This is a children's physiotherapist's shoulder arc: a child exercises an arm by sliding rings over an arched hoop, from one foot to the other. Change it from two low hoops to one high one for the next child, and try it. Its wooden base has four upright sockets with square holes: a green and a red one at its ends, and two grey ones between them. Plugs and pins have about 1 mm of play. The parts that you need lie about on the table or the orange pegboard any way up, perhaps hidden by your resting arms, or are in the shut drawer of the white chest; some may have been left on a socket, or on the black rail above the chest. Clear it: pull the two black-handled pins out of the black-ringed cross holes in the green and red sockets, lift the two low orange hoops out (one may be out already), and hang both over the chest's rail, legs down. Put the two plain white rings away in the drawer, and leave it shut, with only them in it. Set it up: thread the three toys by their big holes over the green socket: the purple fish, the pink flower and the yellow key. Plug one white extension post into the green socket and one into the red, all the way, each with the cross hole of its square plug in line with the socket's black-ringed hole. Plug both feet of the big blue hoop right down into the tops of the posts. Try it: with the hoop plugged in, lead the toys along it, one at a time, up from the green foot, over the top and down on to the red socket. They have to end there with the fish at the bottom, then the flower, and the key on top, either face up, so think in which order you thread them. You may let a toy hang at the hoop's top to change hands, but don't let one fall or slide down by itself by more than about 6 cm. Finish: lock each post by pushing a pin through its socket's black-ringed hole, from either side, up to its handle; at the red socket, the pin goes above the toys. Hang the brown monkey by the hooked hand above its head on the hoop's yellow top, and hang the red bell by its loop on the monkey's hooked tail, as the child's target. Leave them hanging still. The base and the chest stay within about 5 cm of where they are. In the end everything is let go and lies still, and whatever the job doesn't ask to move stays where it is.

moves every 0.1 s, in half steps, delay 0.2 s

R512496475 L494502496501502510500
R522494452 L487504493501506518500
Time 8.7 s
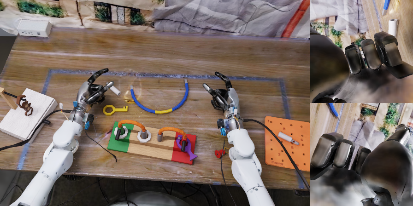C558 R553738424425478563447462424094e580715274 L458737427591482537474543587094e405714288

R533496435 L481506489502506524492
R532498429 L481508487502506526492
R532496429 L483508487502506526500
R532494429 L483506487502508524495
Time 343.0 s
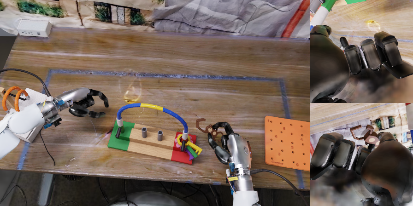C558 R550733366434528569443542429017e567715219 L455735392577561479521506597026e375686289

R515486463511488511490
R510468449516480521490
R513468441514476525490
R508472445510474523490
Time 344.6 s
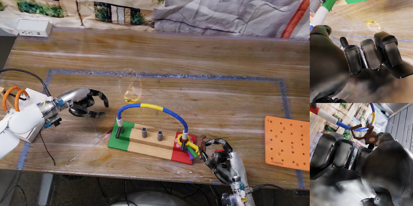C558 R534712345413466536462499407014e590704221 L455735392577561479521506597026e375686289

R434480527484498519490
R428476528484498519490
R430476530484500519490
R430478532483502517490
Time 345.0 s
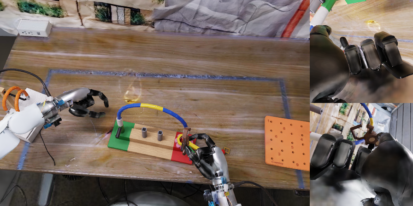C558 R522710349417460539464483408014e587706221 L455735392577561479521506597026e375686289

R428478534483502517490
R451478520493500513490
R454478522493502511490
R450486528489504511490
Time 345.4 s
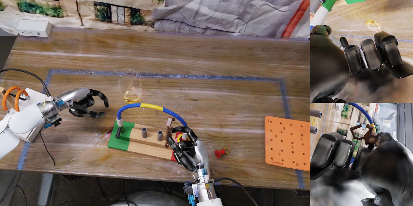C558 R511708355422457545466469411014e580711223 L455735392577561479521506597026e375686289

R444482527489502513490
R454482524491502511490
R469484515495502506490
R475484512496500504490
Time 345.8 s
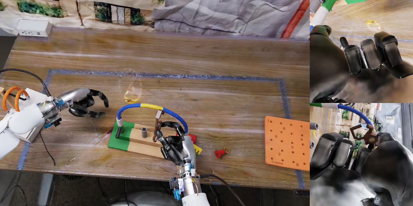C558 R502708361426456552465459416014e574715225 L455735392577561479521506597026e375686289

R477486512496500504490
R479486512498502506490
R481486510498502504490
R483492507498500502490
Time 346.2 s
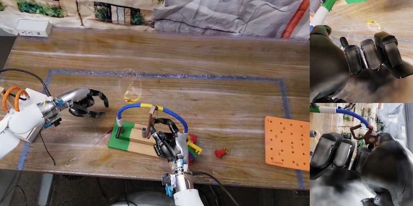C558 R498707363428456554466455417014e570717227 L455735392577561479521506597026e375686289

R485490507498500504490
R485488507498502504490
R485490507496502504490
R490490505
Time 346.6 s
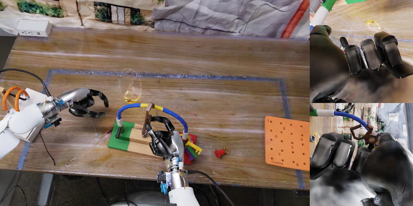C558 R496707365429456556466453419014e567718228 L455735392577561479521506597026e375686289

R496488502
R498492500
R498492500
R498492500
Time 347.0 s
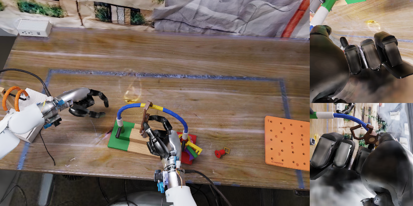C558 R494706365430456556466451420014e566719228 L455735392577561479521506597026e375686289

R500492500
R500492500
R500492500
R498492500
R498492500
R500494500
R500494500
R500494500
R500494500
R500494500
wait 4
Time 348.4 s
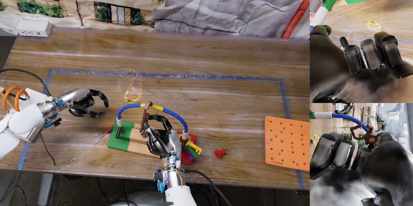C558 R494706365430456556466452419014e566719229 L455735392577561479521506597026e375686289

R502506506508494503490
R507512511515488509490
R516524521510494503490
R518528527
R512524525502508500490
R508522521500514500490
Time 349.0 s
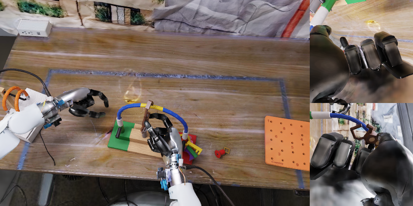C558 R496708368429449549472456415014e565720232 L455735392577561479521506597026e375686289

R501518512500510500490
R498514506508510495490
R501514508513512491490
R498516506507508493490
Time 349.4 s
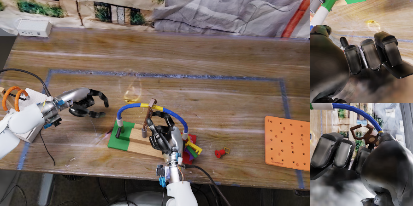C558 R497711371433449553464459416014e561722234 L455735392577561479521506597026e375686289

R498516506511508491490
R498514504521512486490
R499518508521512486490
R499522508517510487490
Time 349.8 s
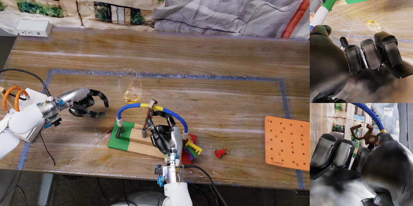C558 R498712372433447553455472415014e557723238 L455735392577561479521506597026e375686289

R500514506509506491490
R500508504
hold
hold
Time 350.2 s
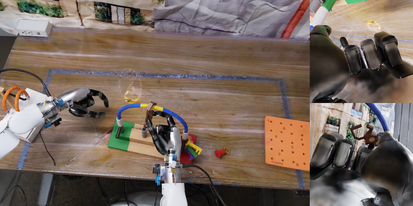C558 R497715373432448552450481415014e554724242 L455735392577561479521506597026e375686289

hold
R500502500502500500535
R500502500500500500535
R500502500500500500526
R500500500500500500505
hold
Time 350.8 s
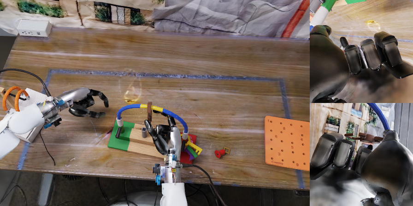C558 R497715373433447552450481415042e554724243 L455735392577561479521506597026e375686289

hold
hold
R507504493
R513506485
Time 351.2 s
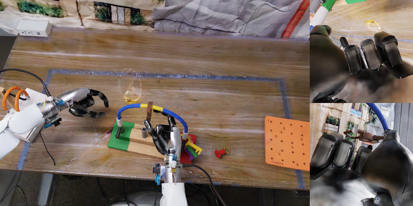C558 R497715373433447552450481415043e554724242 L455735392577561479521506597027e375686289

R519508464
R522508448
R521506434499496492500
R516502426501492484500
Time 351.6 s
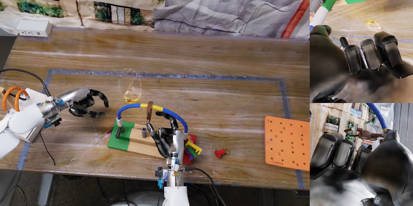C558 R501716367433447552450481415043e558723238 L455735392577561479521506597027e375686289

R525496434504486474500
R533496441505482467500
R555500459507482465500
R568508470507484465500
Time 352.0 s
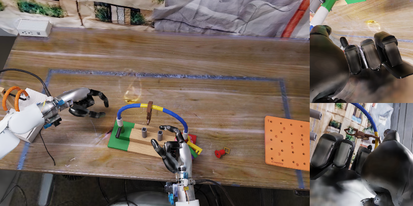C558 R505715355420458544456491411043e569718229 L455735392577561479521506597027e375686289

R549508486504490478500
R548512496505492482500
R556520497506488477500
R564524503506490475500
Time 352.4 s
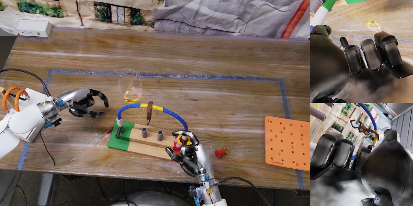C558 R514717350411471534464502407043e585711229 L455735392577561479521506597027e375686289

R563526509506490475500
R563530509506490475500
R565532513506492475500
R563534515506490473500
